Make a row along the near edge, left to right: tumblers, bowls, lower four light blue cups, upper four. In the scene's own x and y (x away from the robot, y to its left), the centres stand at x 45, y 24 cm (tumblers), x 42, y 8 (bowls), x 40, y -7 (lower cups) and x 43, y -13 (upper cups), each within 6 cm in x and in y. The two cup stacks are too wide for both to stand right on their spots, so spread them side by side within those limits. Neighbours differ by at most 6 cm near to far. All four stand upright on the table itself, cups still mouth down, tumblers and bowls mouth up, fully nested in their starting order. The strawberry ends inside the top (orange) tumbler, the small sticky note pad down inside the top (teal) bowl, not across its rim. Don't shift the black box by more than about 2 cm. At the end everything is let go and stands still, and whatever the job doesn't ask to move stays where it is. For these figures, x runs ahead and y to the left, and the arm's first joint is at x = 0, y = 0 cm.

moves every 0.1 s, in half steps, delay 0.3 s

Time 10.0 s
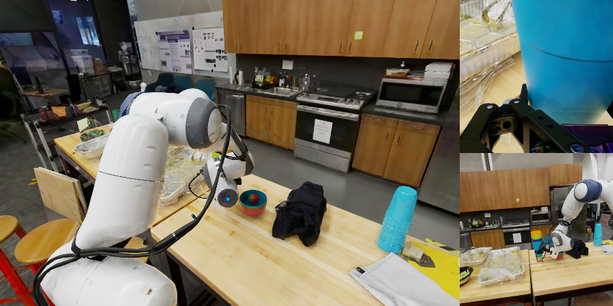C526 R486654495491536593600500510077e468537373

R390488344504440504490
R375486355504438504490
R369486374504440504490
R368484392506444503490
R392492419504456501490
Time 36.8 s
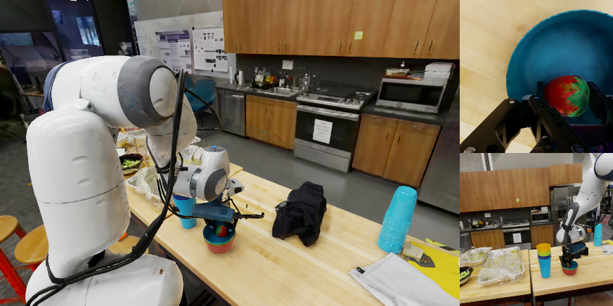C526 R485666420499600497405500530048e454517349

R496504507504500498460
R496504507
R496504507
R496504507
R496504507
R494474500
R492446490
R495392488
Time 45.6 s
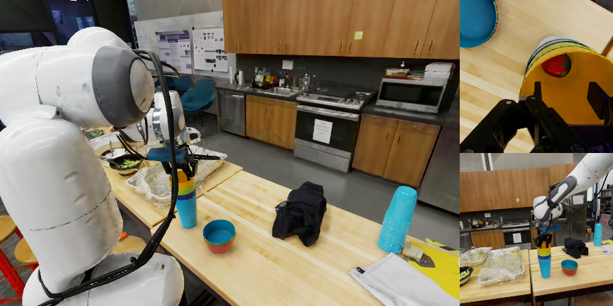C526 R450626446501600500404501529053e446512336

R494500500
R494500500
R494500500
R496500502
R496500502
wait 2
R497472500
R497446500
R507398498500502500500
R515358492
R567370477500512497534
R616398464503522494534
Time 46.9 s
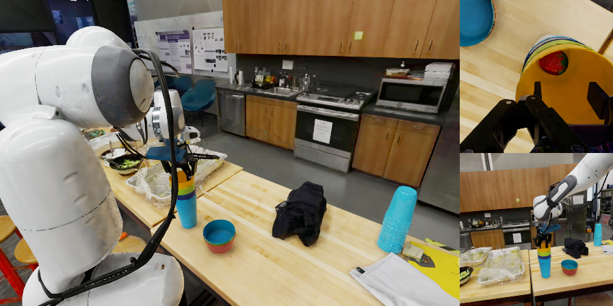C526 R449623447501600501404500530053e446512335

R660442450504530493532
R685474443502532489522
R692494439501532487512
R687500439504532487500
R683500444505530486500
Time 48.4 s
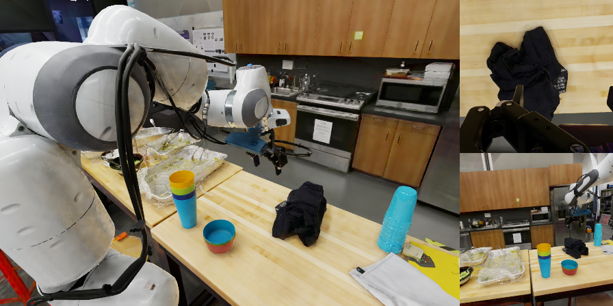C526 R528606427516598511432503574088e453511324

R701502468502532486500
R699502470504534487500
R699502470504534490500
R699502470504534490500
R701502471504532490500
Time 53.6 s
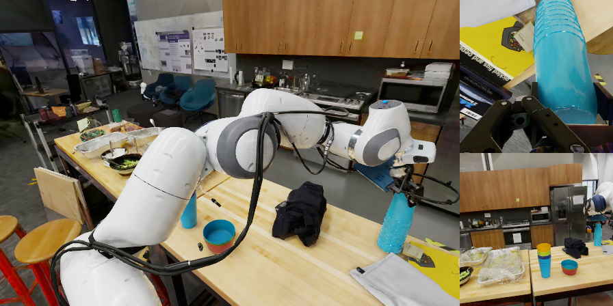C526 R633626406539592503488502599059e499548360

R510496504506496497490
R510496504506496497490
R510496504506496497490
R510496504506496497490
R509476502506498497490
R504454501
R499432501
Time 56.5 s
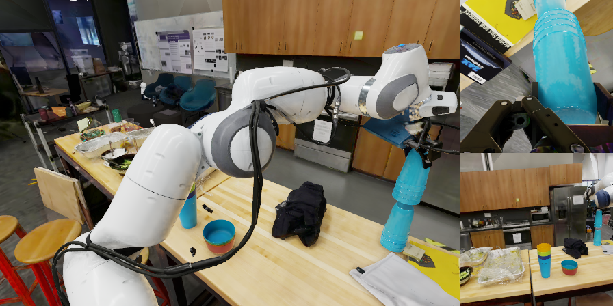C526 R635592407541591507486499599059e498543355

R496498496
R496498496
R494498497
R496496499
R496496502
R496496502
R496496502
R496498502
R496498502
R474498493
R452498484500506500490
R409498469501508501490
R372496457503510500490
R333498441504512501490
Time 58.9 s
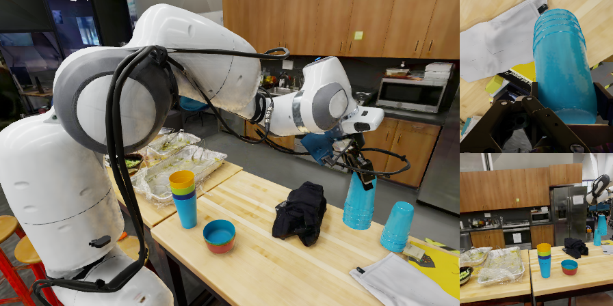C526 R583598388541591494502506600059e461513327

R327620501511512499490
R338614497511512499490
R351608495511512499490
R385590490511508499490
R415576490511506499490
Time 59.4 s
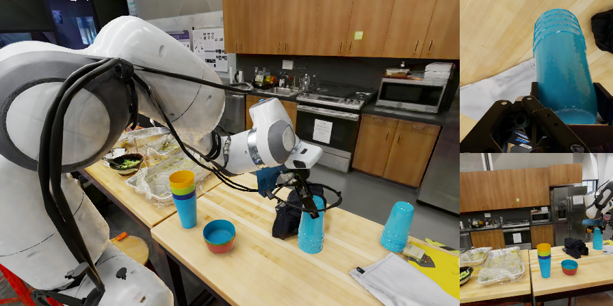C526 R552620389541591492508505600059e452511317

R446560492510506501490
R466552493510504501490
R479550497509504502490
R484554499507504501490
R489546501506502503490
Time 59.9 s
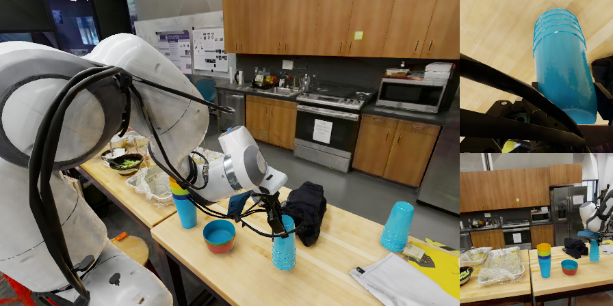C526 R535635388541591492511503599059e449511317

R490534502506502503490
R490522502506502503520
R492514503507502501521
R492510503507502501520
R492510503507502501514
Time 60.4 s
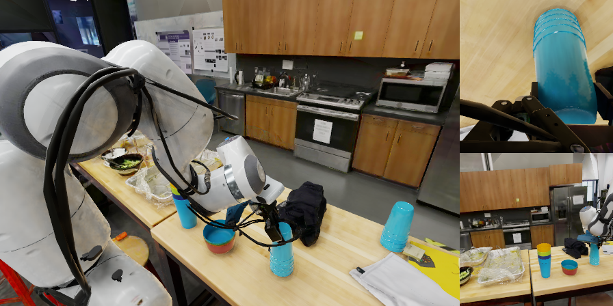C526 R533641388541591492512503599059e451511320

R493510502506502503505
R492510500506502503500
R492510500506502503500
R492510500506502503500
R492510500506502503500
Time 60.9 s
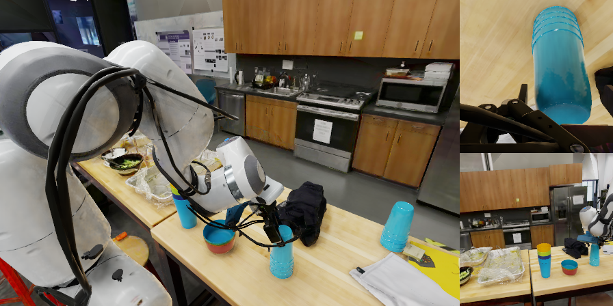C526 R533641388541591492512503599080e451511320

R492510500506502503500
R492510500506502503500
R492510500
R493508499
R494506500
R494504500
R496504502
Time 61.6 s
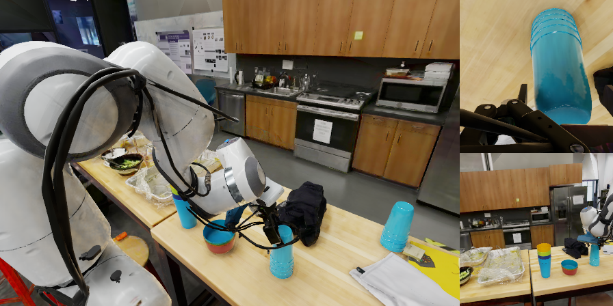C526 R533642388541591494513501599080e451511320

R497504500
R497504500
R497504500
R497504500
R497504500
R497504500
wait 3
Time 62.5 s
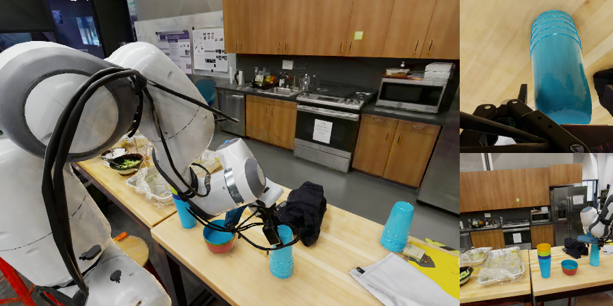C526 R533642388541591495513500599080e451511320

hold
R505470494
R511442485
R525400490500500500507
R538366491499498501507
R585386504497494503506
R625420516497488506500
R657462526496486507500
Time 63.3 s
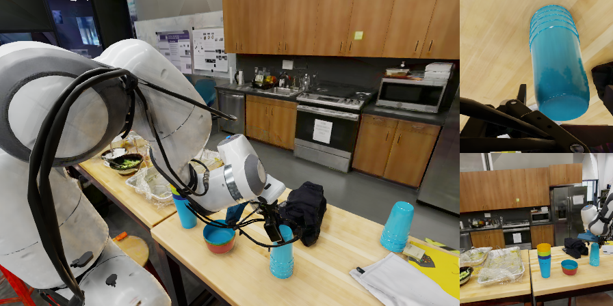C526 R535637388541591495514499599085e450511318

R679490534495486509500
R691506548493484507500
R698512558493484507500
R703510562493484507500
R707506563495482506500
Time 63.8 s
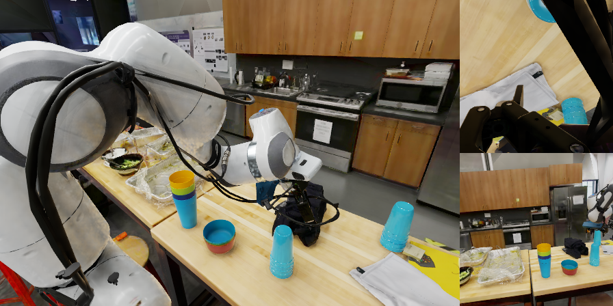C526 R557622389539592499509497600087e454512320

R709504561493482505500
R707502557493482505500
R698502558493482507500
R692502562495482509500
R666500561496484507500
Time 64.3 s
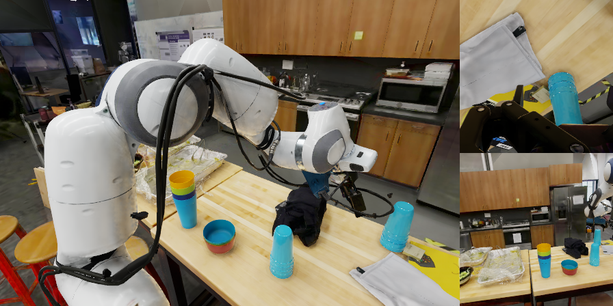C526 R592623397537593502501498600087e473520341

R640500559496484507500
R608500554497486506500
R583498551499486507500
R551494545499488507500
R528492538500490506500
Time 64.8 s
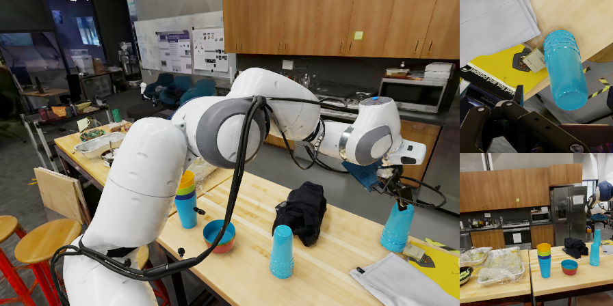C526 R622623401535594502495500600087e493537352

R509490535499492504500
R496490531500492506500
R490490529500492506500
R490490526500492506500
R489492525500492506500
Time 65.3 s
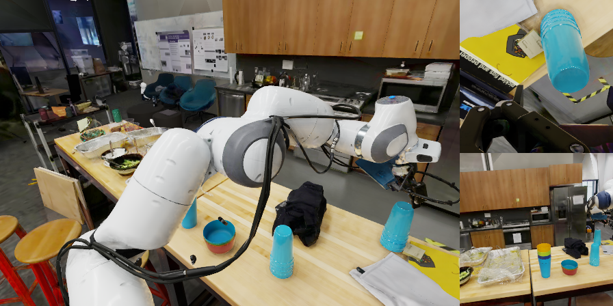C526 R632624404535594502494500600087e501547355

R487492523500492506500
R487494523500492506500
R487492523500492506500
R487492523500492506500
R487492523500492506500
R487492523500492506500
R487492523500492506500
R490494520499494504500
R492496515
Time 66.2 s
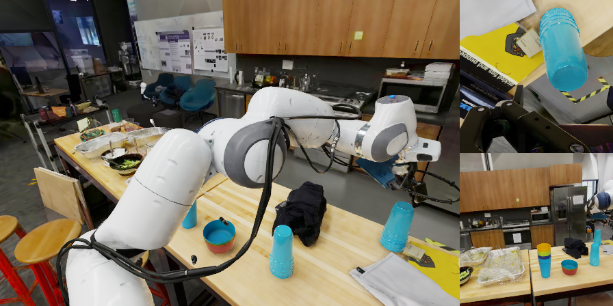C526 R632624405534594502493500600087e501547355

R498500509
R497502506
R499502504
R497500503
R497500503
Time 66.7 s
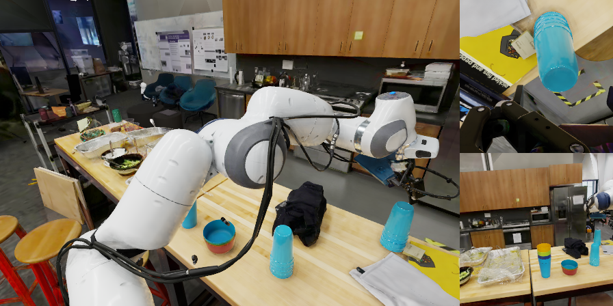C526 R631623407532595503491500600087e501548355

hold
hold
hold
hold
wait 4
R501500496
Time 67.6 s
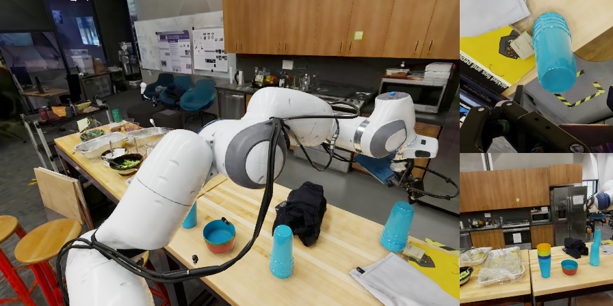C526 R631623407532595503490500600087e502548355

R501500496
hold
hold
hold
R510524501
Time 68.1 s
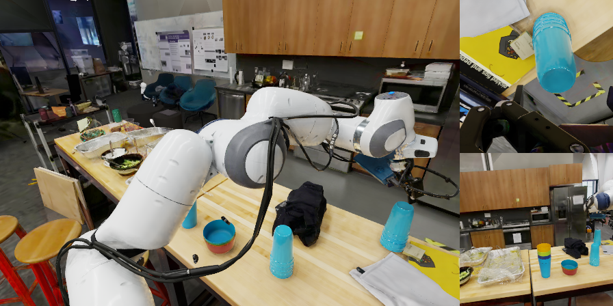C526 R631623407532595503490500600087e502548356

R519548503
R526564504
R531570504
R537566504
R540560504504500496500
R541554505505500494500
R541552505505498494500
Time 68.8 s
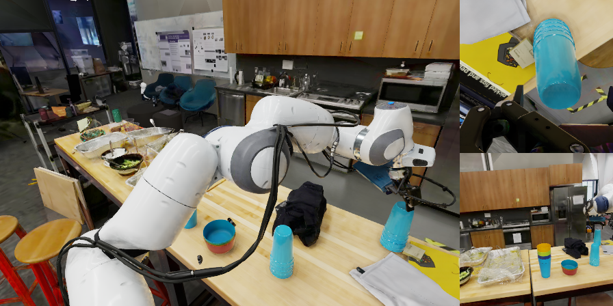C526 R631632408530595501490502600087e504553357

R533534505505498494460
R527518506505498494460
R522504506506500497460
R516496506506500497460
R513496504506500497460
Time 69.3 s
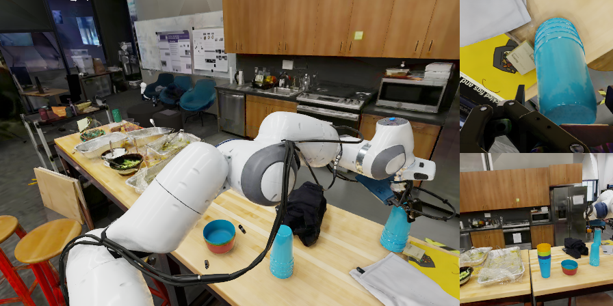C526 R635642407531595501490502599079e508561358

R511498502506500497460
R510496501506500497460
R510496501506500497460
R510496501
R510496501
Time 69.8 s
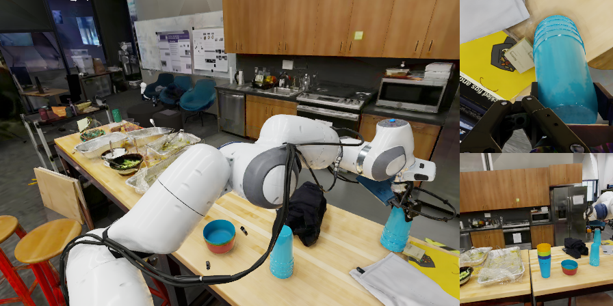C526 R636643408531595501490502599059e508562359

R510496501
R509498502
R499480501
R489462501
R479440503
R469420502
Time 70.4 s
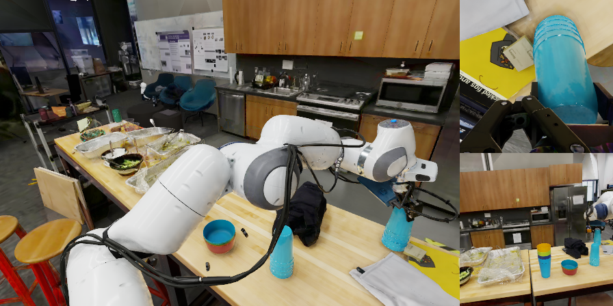C526 R637642408532595502490501600059e508562358

R462416501
R452422497497500506490
R452448494496500507490
R457472491495500509490
R463492488493500507490
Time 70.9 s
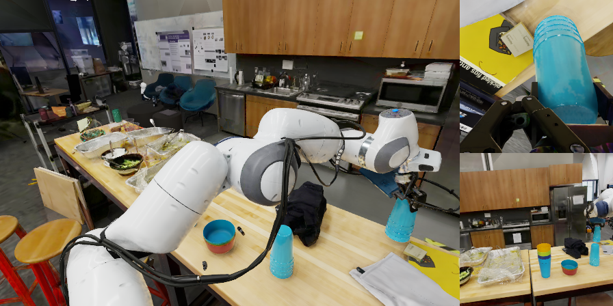C526 R638632409535593505490498600059e507558357

R468500488495500506490
R471502487495500506490
R472498489493500505490
R474494490494500503490
R474494490494500503490
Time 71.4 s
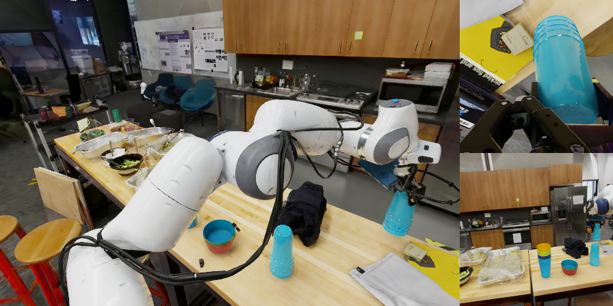C526 R636628410534594505490498600059e505555357

R474494490494500503490
R474494490494500503490
R474494490494500503490
R475494489494500503490
R481498488
R487504488
R492508488
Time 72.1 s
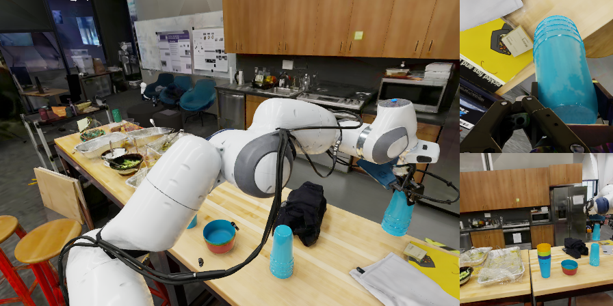C526 R635627410534594505490499599059e505554357

R495510490
R497508492
R498506493
R498506493
R498506493
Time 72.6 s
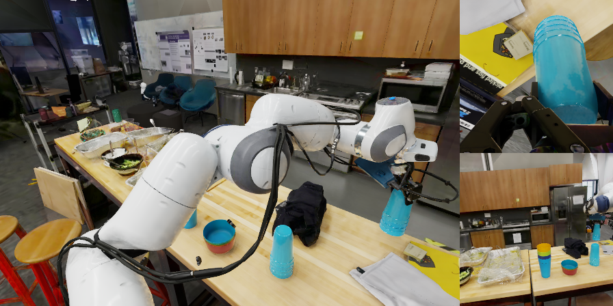C526 R633626409533594504489499599059e503551356

R498506493
R498506493
R498506493
R500506494
R498504496
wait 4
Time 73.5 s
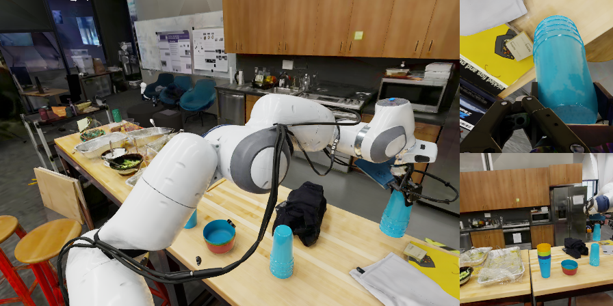C526 R633627409532595503489500599059e503551356

R480488498
R460476499500504500490
R422454500500506500490
R391434501500508500490
R361418502501508499490
R341410500504508498490
R327414498504510498490
R321420498504510498490
